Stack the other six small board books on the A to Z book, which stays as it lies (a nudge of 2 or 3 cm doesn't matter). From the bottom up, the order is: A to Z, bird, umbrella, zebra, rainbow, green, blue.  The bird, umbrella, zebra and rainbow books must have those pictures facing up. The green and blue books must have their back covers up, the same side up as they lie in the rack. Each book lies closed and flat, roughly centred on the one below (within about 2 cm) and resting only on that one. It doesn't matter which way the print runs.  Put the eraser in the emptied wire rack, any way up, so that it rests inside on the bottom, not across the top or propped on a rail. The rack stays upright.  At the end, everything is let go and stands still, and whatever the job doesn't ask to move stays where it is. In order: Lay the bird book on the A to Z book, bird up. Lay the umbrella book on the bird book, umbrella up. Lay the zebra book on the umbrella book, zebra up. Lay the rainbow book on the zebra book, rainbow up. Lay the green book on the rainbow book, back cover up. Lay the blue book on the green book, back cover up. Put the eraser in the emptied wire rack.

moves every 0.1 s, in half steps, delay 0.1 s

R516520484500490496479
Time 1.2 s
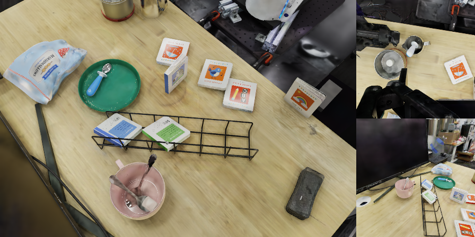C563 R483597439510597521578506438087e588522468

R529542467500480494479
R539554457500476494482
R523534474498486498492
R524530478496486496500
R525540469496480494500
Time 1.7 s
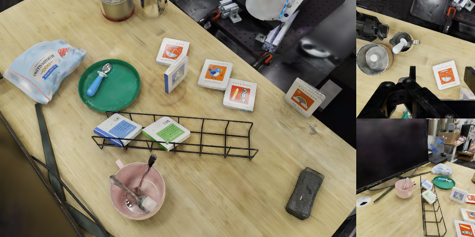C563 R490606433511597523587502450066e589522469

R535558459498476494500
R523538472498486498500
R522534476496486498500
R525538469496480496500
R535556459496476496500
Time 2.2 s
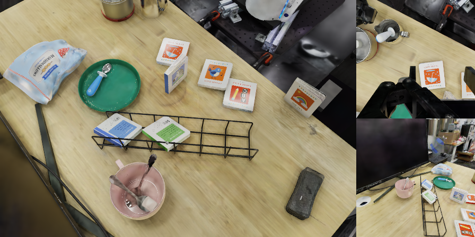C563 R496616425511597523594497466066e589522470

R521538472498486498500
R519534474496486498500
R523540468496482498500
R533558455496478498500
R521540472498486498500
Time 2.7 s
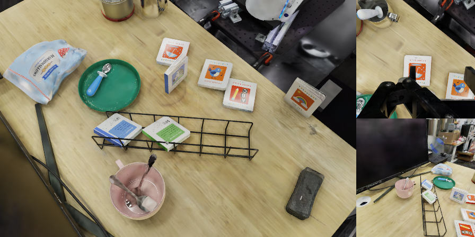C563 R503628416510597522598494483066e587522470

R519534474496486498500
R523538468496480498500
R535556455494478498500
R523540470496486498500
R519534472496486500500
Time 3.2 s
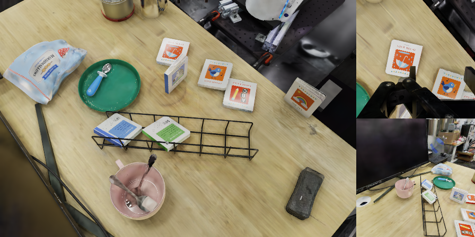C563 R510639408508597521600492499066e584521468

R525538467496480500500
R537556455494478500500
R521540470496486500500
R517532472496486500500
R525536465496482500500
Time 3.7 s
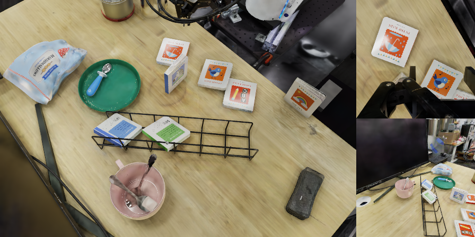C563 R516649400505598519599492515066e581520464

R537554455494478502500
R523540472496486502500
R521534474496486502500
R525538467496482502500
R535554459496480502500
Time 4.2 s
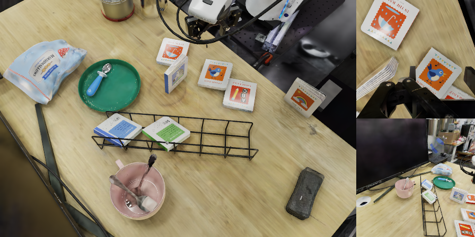C563 R523658392501599516595494531066e577520458

R521542474496486502500
R510530482496490502500
R510528486496488504500
R514534486498488504500
R510528486498492502500
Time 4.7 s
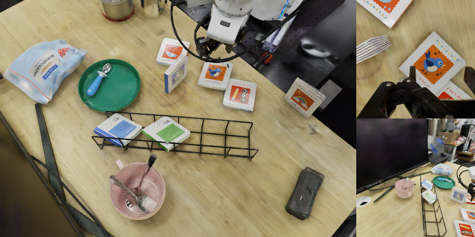C563 R528669386497599513590497544066e573520450

R504518490498494502500
R504514492
R506514494500496502500
R506514494500494502500
R504512492
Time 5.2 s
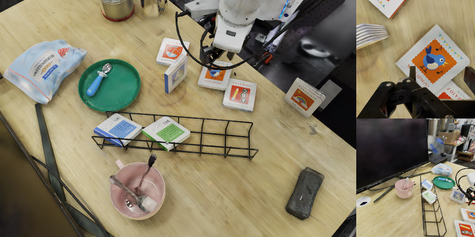C563 R530673384495599512587499549066e571521444

R504514492498496500500
R502510494
R500504498
hold
hold
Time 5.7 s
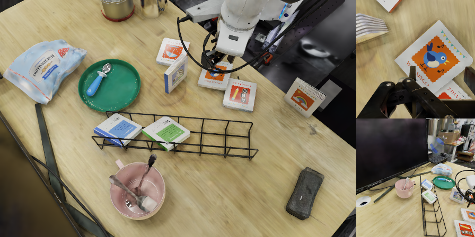C563 R531675383494599511586499550066e570521442

hold
R484502524
R471506551
R459508569
R475504544
R483518530500498502500
R483534530
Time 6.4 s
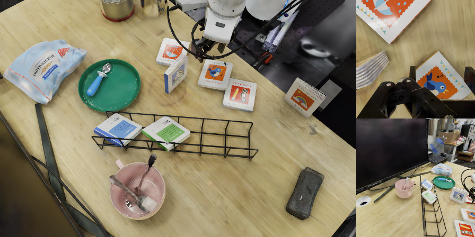C563 R524677394495599511586499551066e568521444

R488560522
R500570498
R510550482
R504526486
R502502480
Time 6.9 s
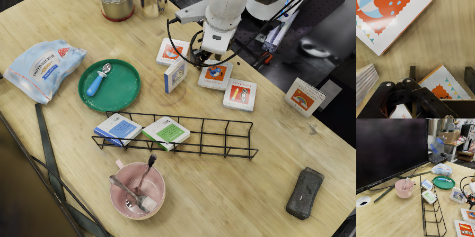C563 R524690396494599511586499551066e559525431

R509500470
R509500456
R503502452
R509502458
R521504468
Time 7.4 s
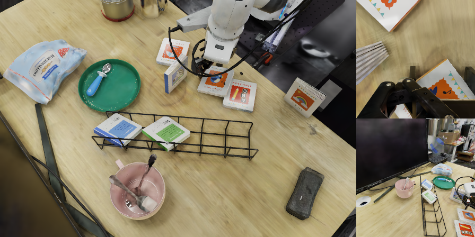C563 R525689387494599511586500551066e559526428

R528502477
R524502484
R516500488
R518500490
R516498490
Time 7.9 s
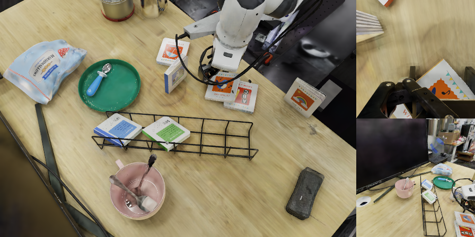C563 R530690382494599511586500551067e561526426

R514496492
R510492494
R510490496
R512490496
R512492498
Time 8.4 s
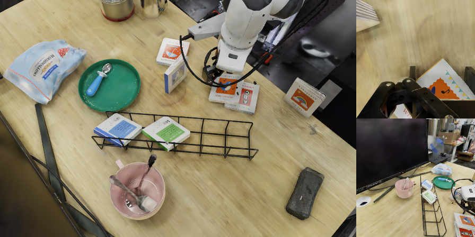C563 R532688381494599511586500551067e562526427

R512492496
R512492496
R518492494
R522496494
R528498489
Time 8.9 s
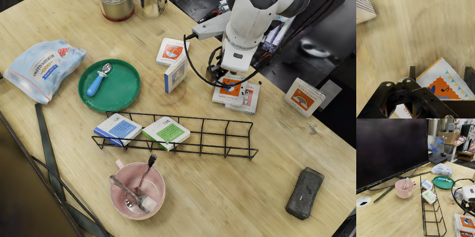C563 R535686379494599511586500551067e564525428

R530500487
R532500487
R532498487
R520498492
R508498498
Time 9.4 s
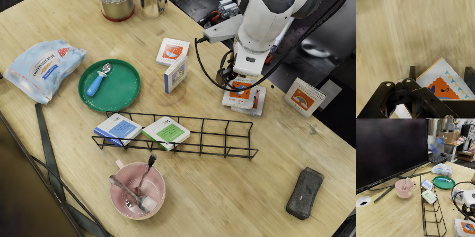C563 R542686377494599511586500551067e566525429

R496482504
R494466508
R510452488
R529456463
R543460439
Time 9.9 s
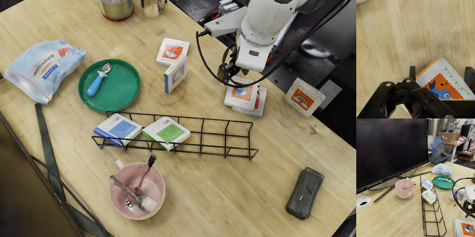C563 R543679375493599510586500551067e570522434

R541458435
R521472464
R508490492
R498504506
hold
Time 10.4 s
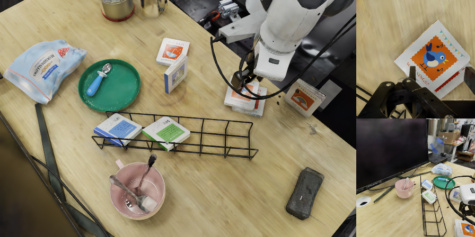C563 R549673366494599511586500551067e573522436

hold
hold
hold
R512498492496486494474
R524496484492472490474
R536498481488468486478
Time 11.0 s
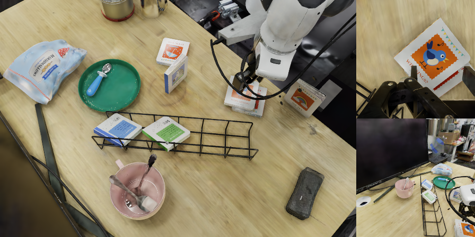C563 R550673364495599509582499557058e573522436

R538502487490468486488
R538504489490470486500
R536502487490470486500
R536498489488470486500
R536496489490470486500
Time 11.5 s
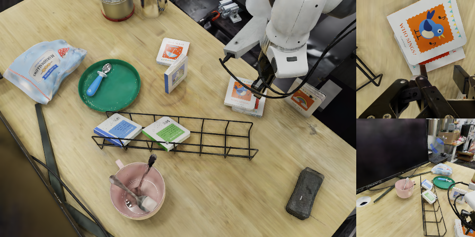C563 R560673360506600500561496579041e575522436

R534492491490468486500
R532490489490468486500
R528498487490470486500
R526508487490470486500
R516536492494482490500
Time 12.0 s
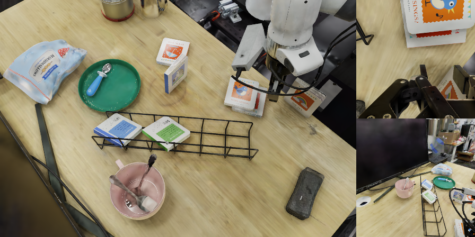C563 R568672358518598495535498594041e575522435

R506558494496492494500
R500570496
R502566496
R498540496
R494520498
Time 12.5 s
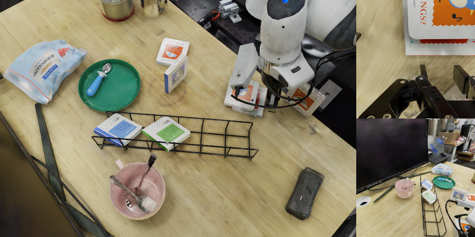C563 R570687357522597494529499596041e573527421

R480502504
R470500509
R460500513
R460498513
R476498508
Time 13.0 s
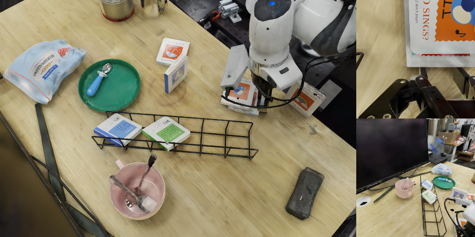C563 R563688358522597494529500596041e571528419

R492498504
hold
hold
R506472500
R514446498
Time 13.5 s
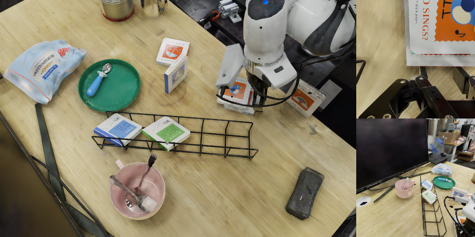C563 R562688359522597494529500596041e571527422

R488426510500500506512
R454426525502498512512
R431448535504498516509
R437458529504498514500
R446470523504498514500
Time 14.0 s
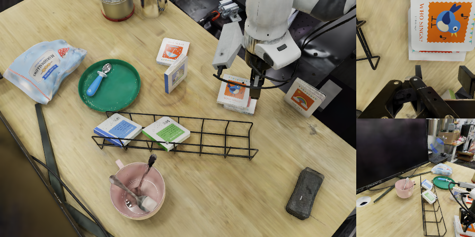C563 R554672362514599494528501596053e573522438

R462480517504500508500
R468484517504500508500
R470486515504500508500
R468486515504500510500
R476486512502500506500
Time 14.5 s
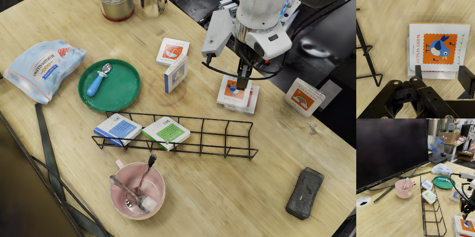C563 R544668366506600498527501596053e574520444

R484490510502500504500
R486494510502500504500
R486494508
R486494506502502504500
R486492508
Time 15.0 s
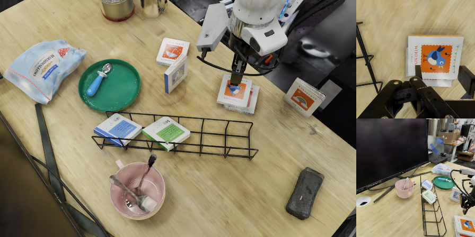C563 R539666368502600499527500596053e574520446

R486492506502500504500
R492494504
R498498502
hold
hold
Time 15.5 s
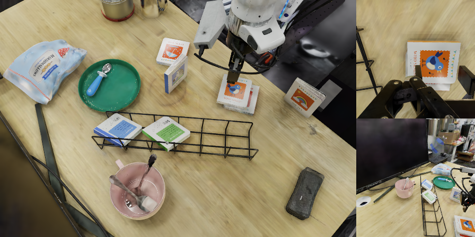C563 R538665369500600500527500596053e574520446

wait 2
R478518504
R456540507
R446550507
R468556499
R494554494
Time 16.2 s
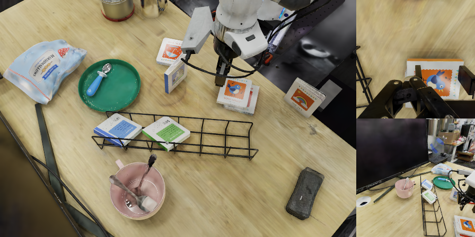C563 R530672370500600501528499596053e570522439

R510562492
R516564492
R516542490
R512522494
R514508496
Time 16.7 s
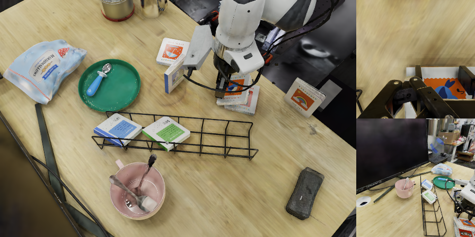C563 R532685369500600500527500596053e564526426

R518504494
R518504496
R510506500
R504506502
R504506502
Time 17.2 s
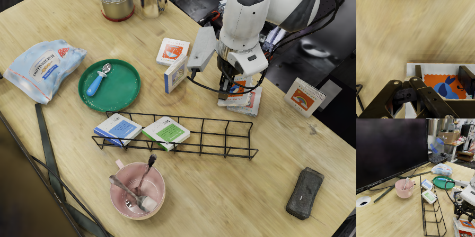C563 R535685368500600500527500596053e565526427

R494480506
R486456508
R478422512
R476410516
R467412537500500502488
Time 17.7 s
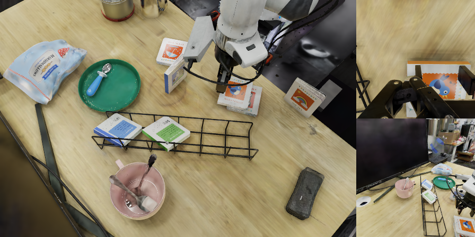C563 R532675369500600500528500596053e568523436

R455416551500500502488
R447440557500500500491
R451462549500498498500
R459482537
R455490537498498498500
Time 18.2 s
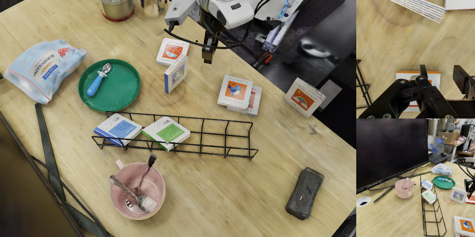C563 R521659381500600500528500596040e576520455

R449490539496496496500
R439496545496496496500
R459496529
R462502525498498496500
R455508533
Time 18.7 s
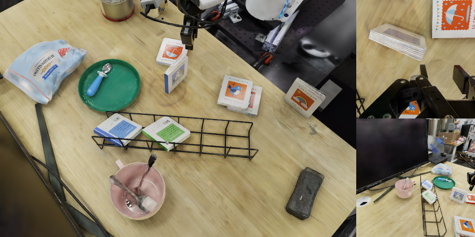C563 R509658391503600498525501597040e574520458

R437512547496498496500
R457508531
R469516527496498498500
R469526531498498498500
R463530539
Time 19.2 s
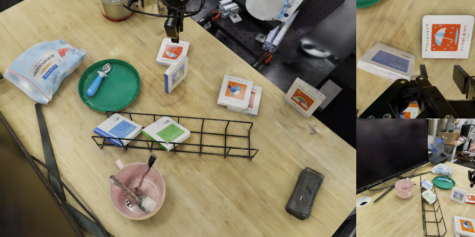C563 R499661400505600496524503597040e570520455

R475528527
R486524516
R490526516
R490522514
R494516508
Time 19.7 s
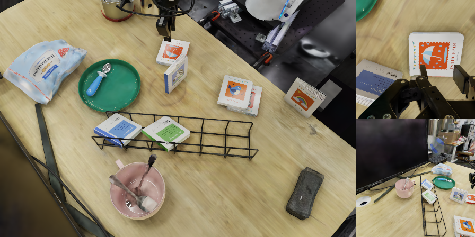C563 R494668407505600496524503597040e564521450

R494512506
R494512506
R494512508
R494512508
R494510506
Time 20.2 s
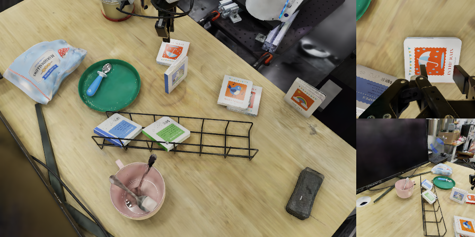C563 R493671409506600496524503597040e562521448

R496504502
hold
hold
hold
hold
hold
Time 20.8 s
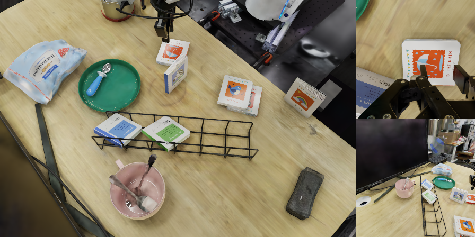C563 R493672409505600496524503597040e561522446

hold
hold
R470506507
R442514511498498502500
R422520516498498504500
R452516509
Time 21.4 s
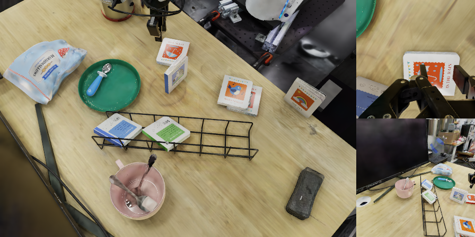C563 R485673411504600495523504597040e558523443

R472526505
R478540504500500502500
R488564502
R510572496
R518546494
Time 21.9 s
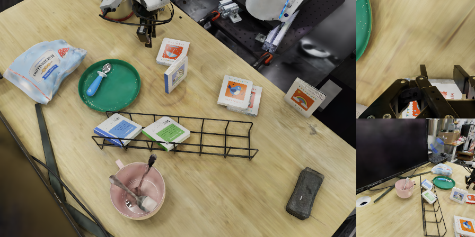C563 R480685412503600495523504597040e548528433

R510520500
R522504492
R540504485e506492516
R558502485e514488522
R566500489
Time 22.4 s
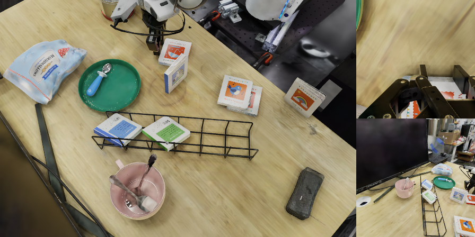C563 R486688410503600494523505597040e546529433

R572500487
R572500479
R570500481
R568500483
R570500483
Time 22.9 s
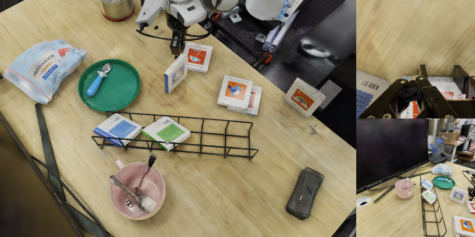C563 R504688406503600495523505597040e553526435

R570500481
R570500481
R568498481504500500500
R570500481508500498500
R570500479512500498500
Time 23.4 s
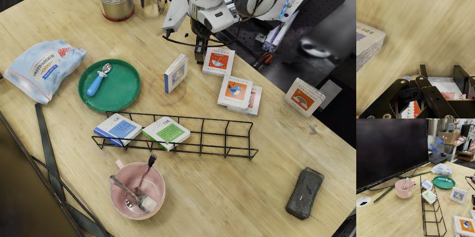C563 R521688401503600496523503597040e560524434

R566500479512500498500
R562498475512500498500
R562496475512502498500
R560496475512502498500
R556498475508500500500
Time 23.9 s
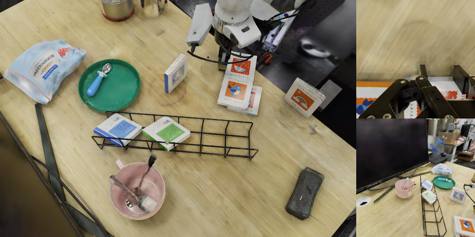C563 R538688395505600506523493597040e566523434

R552500477506500500500
R532500487
R510500498
R496500502
hold
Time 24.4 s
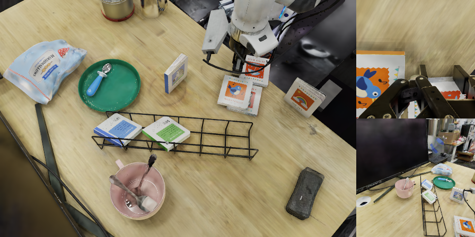C563 R546688391505599510523489597040e569523434

R490478500
R482456500
R468432485
R465428473
R465446453496502500512e528498517
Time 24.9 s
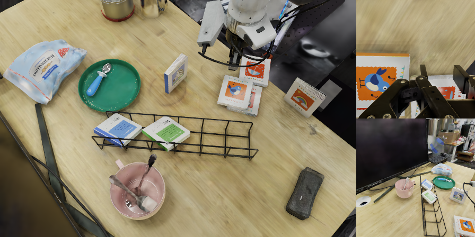C563 R541676388505599509523490597040e575521442

R469466449494504502512e512500494
R479482450494504504509
R485490458496504504500
R485496464496502504500
R489502472496502502500
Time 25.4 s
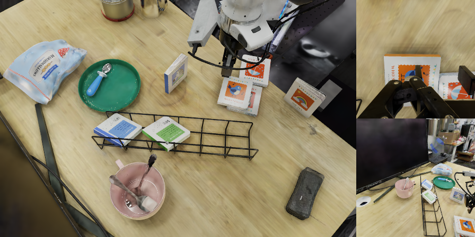C563 R535670377503600504526495596053e577520443

R490502476496502502500
R492500480
R494498484498502502500
R496500486
R494500486498502502500
